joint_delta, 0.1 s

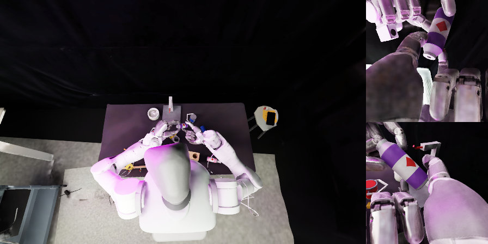R joints 18 -43 61 117 34 -48 -30, 423 -50 225, 63 75 22, 29 -49 82, 48, tips -46 -69 196, -43 -130 201, -24 -81 96, -2 -80 90, 17 -88 80. L joints 47 -49 15 103 -85 -42 15, 411 -16 243, 14 -97 -20, 89 3 46, 29, tips -43 77 187, -42 122 193, -24 86 93, -4 87 86, 15 92 76. Camera 41 -14 1267, 36 -2 -93, -3 -100 2

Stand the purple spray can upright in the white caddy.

R447457530523509534496502t500500500i500501500 L500500500500500500500471t500500500i500500500
